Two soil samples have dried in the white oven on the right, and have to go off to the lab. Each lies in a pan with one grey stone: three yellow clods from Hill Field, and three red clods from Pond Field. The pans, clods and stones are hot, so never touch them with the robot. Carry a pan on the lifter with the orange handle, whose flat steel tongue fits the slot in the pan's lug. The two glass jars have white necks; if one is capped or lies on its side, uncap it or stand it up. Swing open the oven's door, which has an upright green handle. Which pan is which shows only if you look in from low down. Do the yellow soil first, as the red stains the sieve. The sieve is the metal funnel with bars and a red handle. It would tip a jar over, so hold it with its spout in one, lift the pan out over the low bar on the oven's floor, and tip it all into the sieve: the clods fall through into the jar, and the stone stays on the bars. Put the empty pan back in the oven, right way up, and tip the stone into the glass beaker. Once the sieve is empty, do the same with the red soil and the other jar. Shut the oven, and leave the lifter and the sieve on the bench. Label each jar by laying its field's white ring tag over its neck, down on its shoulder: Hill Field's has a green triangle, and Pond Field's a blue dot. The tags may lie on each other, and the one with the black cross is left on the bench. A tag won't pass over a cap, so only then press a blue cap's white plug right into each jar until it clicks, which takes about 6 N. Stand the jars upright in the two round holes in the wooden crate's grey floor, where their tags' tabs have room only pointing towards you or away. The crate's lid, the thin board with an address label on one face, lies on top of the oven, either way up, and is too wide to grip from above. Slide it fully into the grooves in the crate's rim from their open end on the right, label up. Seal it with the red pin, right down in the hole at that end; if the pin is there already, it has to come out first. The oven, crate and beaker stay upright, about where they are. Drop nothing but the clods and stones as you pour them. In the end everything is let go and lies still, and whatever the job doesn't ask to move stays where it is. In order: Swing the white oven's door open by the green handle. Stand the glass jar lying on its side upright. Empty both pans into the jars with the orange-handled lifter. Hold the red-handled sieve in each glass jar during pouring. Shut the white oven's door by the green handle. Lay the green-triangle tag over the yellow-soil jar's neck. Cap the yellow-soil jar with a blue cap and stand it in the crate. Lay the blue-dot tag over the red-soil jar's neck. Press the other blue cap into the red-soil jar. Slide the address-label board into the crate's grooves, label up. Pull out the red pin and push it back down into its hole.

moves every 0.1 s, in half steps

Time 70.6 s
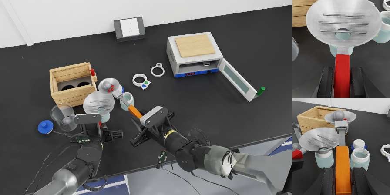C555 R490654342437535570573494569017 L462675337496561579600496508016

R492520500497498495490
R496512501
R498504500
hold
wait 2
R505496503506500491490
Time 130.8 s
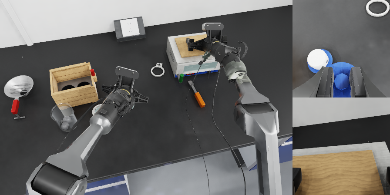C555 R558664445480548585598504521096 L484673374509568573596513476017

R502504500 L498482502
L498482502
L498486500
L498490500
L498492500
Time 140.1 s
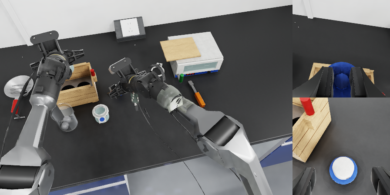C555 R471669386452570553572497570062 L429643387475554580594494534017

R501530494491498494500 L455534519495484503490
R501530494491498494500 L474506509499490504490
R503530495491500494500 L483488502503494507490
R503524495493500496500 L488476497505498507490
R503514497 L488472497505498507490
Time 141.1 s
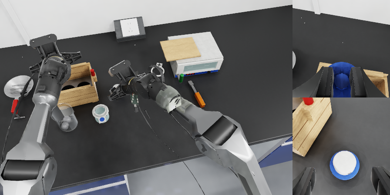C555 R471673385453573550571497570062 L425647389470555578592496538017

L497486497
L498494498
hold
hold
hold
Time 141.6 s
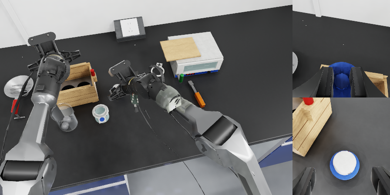C555 R471673385453573550571497570062 L424645389470554578592497538017

hold
L500504500
hold
L500504500
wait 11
R491518512 L506522499495500503490
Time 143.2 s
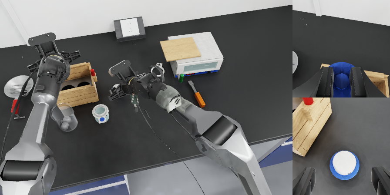C555 R471673385453572550571497570062 L424646389469555578592497538017

R482538525 L512544501489500504490
R477548532 L512558501486500507490
R477550532 L512568501484500509490
R480534526 L513578499480498508490
R481520520502502500500 L513582497478498507490
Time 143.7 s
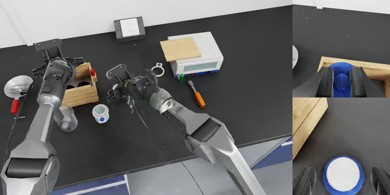C555 R467684391454573550571497570062 L425655389467559574592504538017

R489504512 L509578496480498508490
R492492507 L509568496482496508490
R496486501 L503560495484496509490
R496484501 L499556494484496509490
R496486499 L499538494489496506490
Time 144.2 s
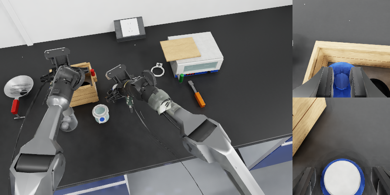C555 R467686392454573550571497570062 L425666388464564568592512538017

R496486499 L499522494491496504490
R496486499 L501510494493496503490
R494486499 L501506494495496503490
R494488499 L503508495
R496488499 L503510495495498503490
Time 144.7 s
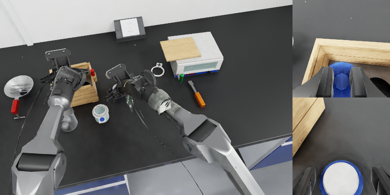C555 R467685393454573551572497570062 L425667388463565566591513538017

R498492500 L503508495
R498494500 L501504496
hold
hold
hold
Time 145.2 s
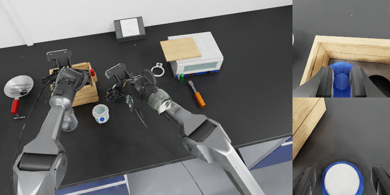C555 R467684393454573551572497570062 L425668387462565565591514539017

hold
hold
R500500500500500500461 L502508502
R500502500500500500461 L503516503500502498490
R500502500500500500476 L503518503
R502500500500500500485 L503518503
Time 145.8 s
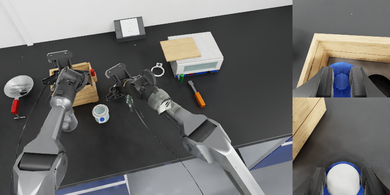C555 R467684393454573551572497570039 L425669387462566565591514539017

R500502500500500500485 L503518503
R500502500500500500485 L502518502
R500464498 L498512502503500495490
R502426498 L496510501502500490490
R511414494494516519490 L490510500504500482490
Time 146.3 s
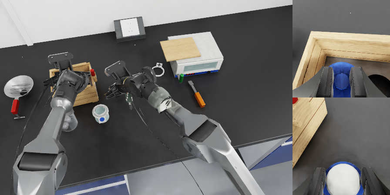C555 R467679392454573550572498569039 L425671388463565566591512539017

R521420490486530538490 L486508499507500477490
R524444485481540551490 L484514500508500475490
R527466488479544557490 L481516502508500475490
R531476490481544559490 L489512502506502481490
R531476490483544560490 L496506501505502487490
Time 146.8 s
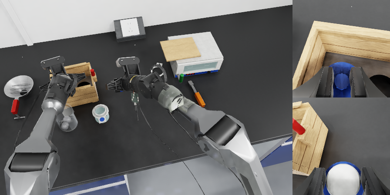C555 R472667389448566554583526549039 L422676387471568567592500540017

R530470492484544562490 L500500500504502493490
R530470492486542564490 L502498500503502495490
R526470491488540565490
R525472489488538565490
R525474489490536565490
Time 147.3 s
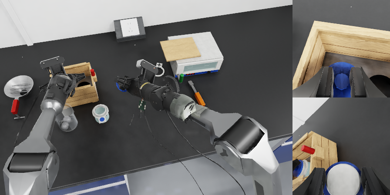C555 R481660386442548566573567516039 L422676387472568568592499540017

R525474489490534565490
R525474487491530568490
R526476485494528566490
R526476485496524567490
R526476485498524567490
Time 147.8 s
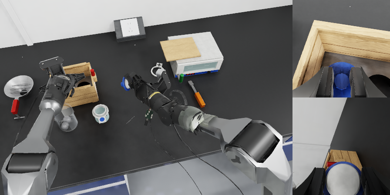C555 R489654383441529575541591497039 L422676387473568568592496540017

R528476486497522569490
R530474486497520569490
R527478488500514564490
R523480487502510556490
R514492491503506542490
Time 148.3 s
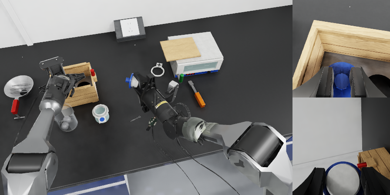C555 R497649379444504583492599490039 L423676387473568568592496539017

R506504491502504529490
R503510497503502515490
R502518500503502507490
R502520502
R502522502
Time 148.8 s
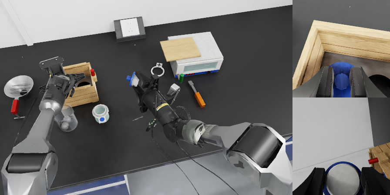C555 R498647378445498584480598490039 L423676387473568568592496539017

R501524504
R499524504
R500520502
R500514500
R500506500
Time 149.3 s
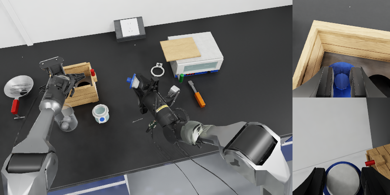C555 R498650379446498584481598490039 L423676387473568568592496539017

hold
hold
hold
L500500500500500500514
L500500500500500500509
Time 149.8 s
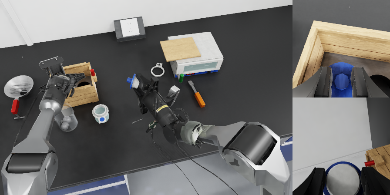C555 R498650379446497584482598491039 L423675388474568569592496539024

L500500500500500500505
L498506498
L498510498
L498510498
L498508498
L499478496
L499448494
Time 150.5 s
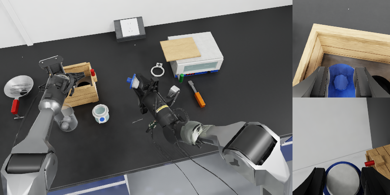C555 R498650379446497584482598491039 L423674388474568569592496539026

L529426482496506481515
L557412472496512460515
L584422463496520444507
L597436458496526436500
L601452459495530431500
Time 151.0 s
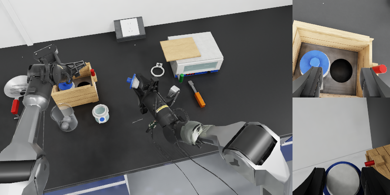C555 R498650379446497584482598491039 L436658382502572569590469530041

L604462457495532429500
L606474458495532427500
L607478458495532427500
L607480458494532425500
L609482459495532421500
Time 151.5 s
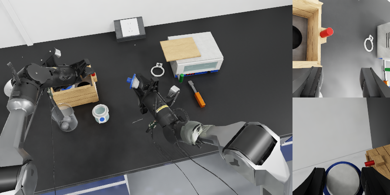C555 R498650379446497584482598491039 L454652374546563563572432515041

L609486459493528419500
L609486459494524415500
L606486458493520419500
L601482459494518423500
L578478470496512436500
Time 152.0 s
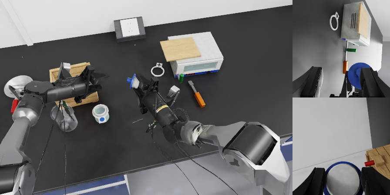C555 R498650379446497584482598491039 L469653368572539558539409514041

L562474477497508446500
L547472482499510459500
L536472483499510469500
L532472485500512473500
L532476483499512475500
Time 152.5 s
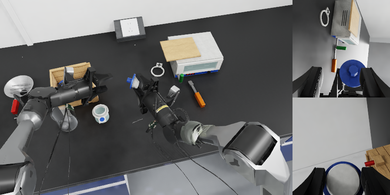C555 R498650379446497584482598491039 L473653368574531559529405514041

L532476483499512475500
L532476483497512477500
L530478484498512479500
L524484485498510483500
L517490489499508487500
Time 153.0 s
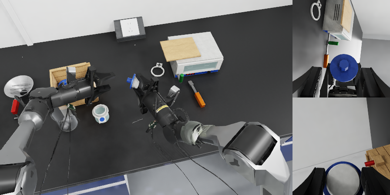C555 R498650379446497584482598491039 L476650367578526557522403513041

L510498494498504491500
L505502497
L500506498
L500506500
hold
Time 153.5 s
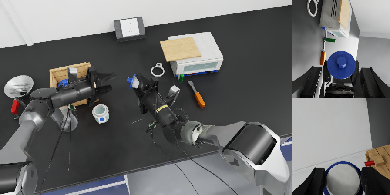C555 R498650379446497584482598491039 L477650366580523555519403514041

hold
hold
hold
L521508515500500502500
L543516528
L558516535501500504500
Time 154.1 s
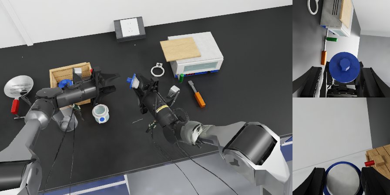C555 R498650379446497584482598491039 L480652367581524554519403514041

L561512538
L549500529502498502500
L538492523502500500500
L519488516
L504488511
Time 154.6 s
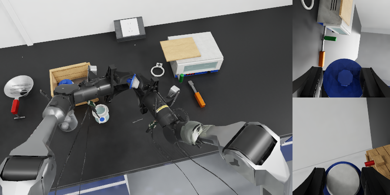C555 R498650379446497584482598491039 L491654371582524552520403514041

L496488509
L496488507
L496488507
L496488507
L496490507
L497492505
L500492502
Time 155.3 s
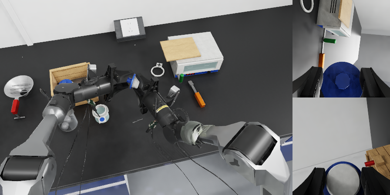C555 R498650379446497584482598491039 L490654372581524553520403514041

L500494500
L500496500
L500496500
L500494500
L498496500
L500496500
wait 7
L500500500500500500467
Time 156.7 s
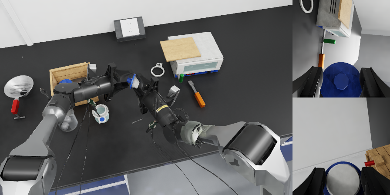C555 R498650379446497584482598491039 L490654372581525553520403514033

L500500500500500500467
L500500500500500500481
L500500500500500500492
L500500500500500500492
L500500500500500500492
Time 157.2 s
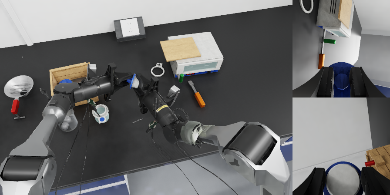C555 R498650379446497584482598491039 L490654372581525553520403514017

hold
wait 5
R500502500500500498518
R500500500500500498518
R500502500500500498512
hold
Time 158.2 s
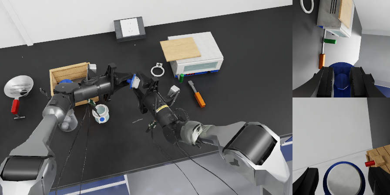C555 R498650379446497584482598492055 L490654372581525553521403514017

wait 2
R518498473
R537494445500500502500
R574494445503514495479
R603490459506528489479
R624498515509548479490
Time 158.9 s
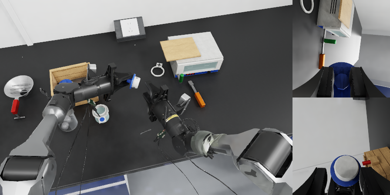C555 R506649370449499586486599493036 L490654372581525553521403514017

R632510560508562473500
R615526603504568470500 L490504490498498518490
R597538628500570471500 L480508477495496534490
R564552639499564477500 L468518468492492554490
R542562642498556481500 L461532463492488566490
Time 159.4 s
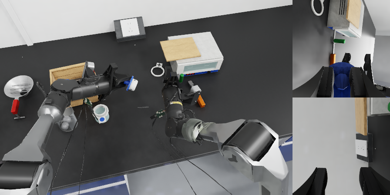C555 R527653391494500600503600500035 L487653368574540554539409515017

R525560628500546490500 L453544463494484572490
R516552612501536494500 L446550466498482575490
R509538582502526498500 L441550471506480577490
R502526558502516498500 L434548475511480578490
R501512533502508498500 L431546479520484578490
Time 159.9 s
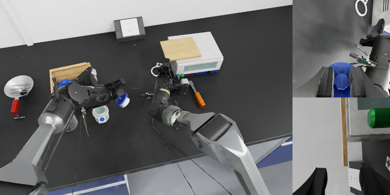C555 R529664408516500599505600499035 L480659358547570554574435519017

R500498516 L429542480526488579490
R503490507 L428538484532498577490
R503486505 L429532487537506574490
R501486504 L437524490539516566490
R501486504 L446520492538524560490
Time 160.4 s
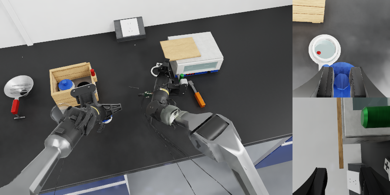C555 R529665410518500598506600499035 L465668347507577564597479515017

R499488504 L465516502532528548490
R497490503 L480516508527530537490
R496490501 L499512516522526523490
R496492501 L508508518515520516490
R498494500 L512506519512516509490
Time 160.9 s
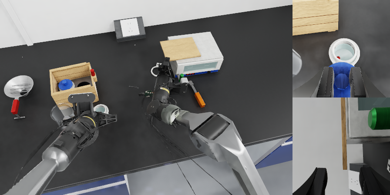C555 R529664410518498598507600500035 L458669345499571570600494507017

L513506517510516508490
L515508516508518508490
R500506500 L515508516508518508490
R498506500 L513508513507516508490
R500506500 L508508510505512507490
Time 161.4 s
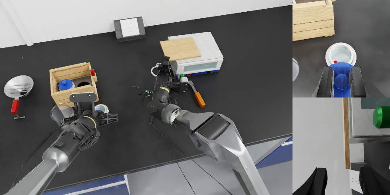C555 R529663410517498598506600501035 L459669347502568573600495502017

R500504500 L505510507501508506490
R500504500 L501508504
L500504502
hold
hold
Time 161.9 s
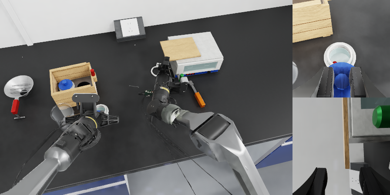C555 R529663410517498599506600500035 L460670347503568573600498498017

hold
R502508519 L502500519501498506490
R504512540498498500500 L504504538499498514490
R505510550 L503504550500498520490
R507506551 L501500553499496524490
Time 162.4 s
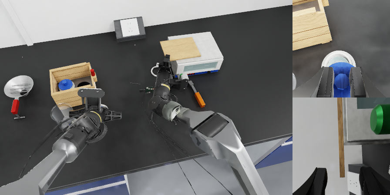C555 R530665415517500599506600499035 L461672352500569573600503497017

R507498541502500500500 L496492546500496520490
R505492534504502499500 L493484541502496519490
R502492521 L491484523503498513490
R500492510 L492486508502498509490
R499494504 L492486500501498506490
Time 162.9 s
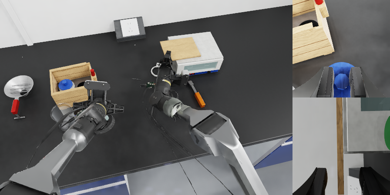C555 R531665420517498598507600500035 L461672360493568573599512498017

R497494503 L492486500
R497494503 L492486498
R497494503 L492486498
R500496502 L494488499
L496488499
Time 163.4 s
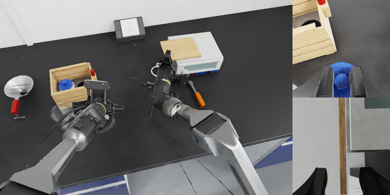C555 R531665421517498598507600501035 L460672360491568572599514499017

L498490500
L500492500
L500492500
L500492500
L500494500
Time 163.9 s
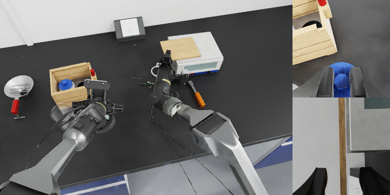C555 R531665421517498598507600501035 L460671360491568573599514499017

hold
hold
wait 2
L496508501
L491514502
L491518502
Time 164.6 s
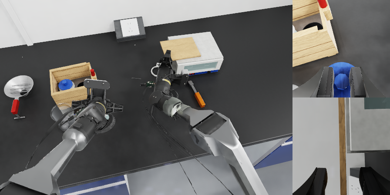C555 R531665421517498598507600501035 L460670360491567573599515498017

L494522501
L496526499
L496530499
L497532497498498491490
L495536497497498487490
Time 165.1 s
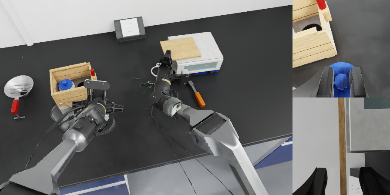C555 R531665421517498598507600501035 L460671361492566575599514498017

L492532498496498479490
L490524500498498473490
L490520500497500475490
L494518501496502479490
L498512500497502485490
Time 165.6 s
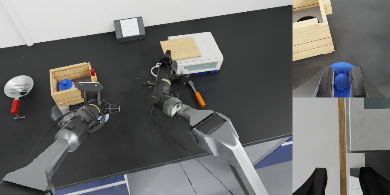C555 R531665421517498598507600501035 L458674361500568573600501499017

L500508500500500490490
L502506500502500492490
L502506500502500492490
L502506500502500492490
L500504500501500494490
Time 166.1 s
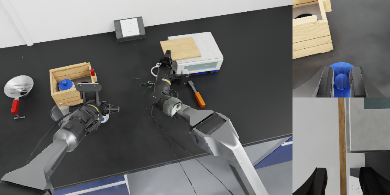C555 R531665421517498598507600501035 L458675360502568573600499498017

hold
hold
L500512500
L500524502497502503490
L499534496
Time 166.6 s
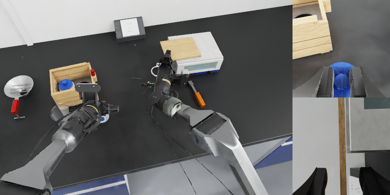C555 R531665421517498598507600501035 L458676361503567574600498498017

L498540491493500505490
L493550484487496503490
L487560477482494506490
L483570474480494506490
L482578469476494507490
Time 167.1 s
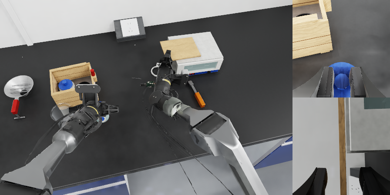C555 R531665421517498598507600501035 L458676361503567574600497498017

L481584465476494507490
L483576468476494507490
L481580465476492507490
L480588461474494509490
L480590459474492509490
L479592454472492508490
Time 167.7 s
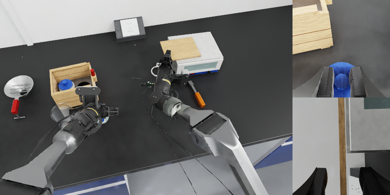C555 R531665421517498598507600501035 L458678360503568573600497499017

L479592456472492508490
L477592456472492508490
L477592456471492510490
L477592456471492510490
L477592456472492508490
L477592456472492508490
L477592456471492510490
L477592456471492510490
